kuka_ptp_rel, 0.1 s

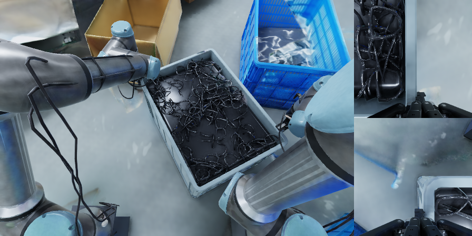R joints 52 -80 137 -148 -90 -65, 388 -443 355, 0 0 -100, -45 89 0, 0. L joints 70 -54 95 -131 -90 -47, 651 205 350, -1 1 -100, -46 89 1, 0. Camera 52 -19 1126, 45 3 -89, 1 -100 -3

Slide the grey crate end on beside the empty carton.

R: PTP_REL {A1 -0.09, A2 0.03, A3 0.10, A4 -0.05, A5 0.01, A6 -0.11}
L: GRIP(0.0)
